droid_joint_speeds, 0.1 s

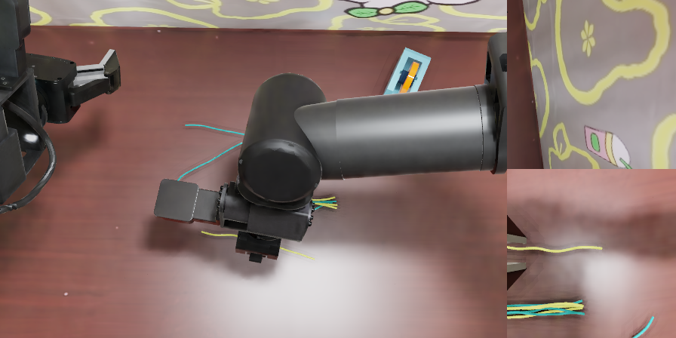R joints -74 -16 104 -100 -99 71 -33, 267 -10 32, 1 1 -100, 99 -16 1, 18. L joints -1 13 5 -142 26 83 8, 462 223 218, 81 -12 -58, -15 -99 0, 107. Camera 135 3 842, 27 0 -96, 2 -100 1

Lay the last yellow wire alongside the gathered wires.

[0.04, 0.02, 0.04, 0.07, 0.17, -0.05, 0.13, 0.83, 0.00, 0.00, 0.00, 0.00, 0.00, 0.00, 0.00, 0.00]
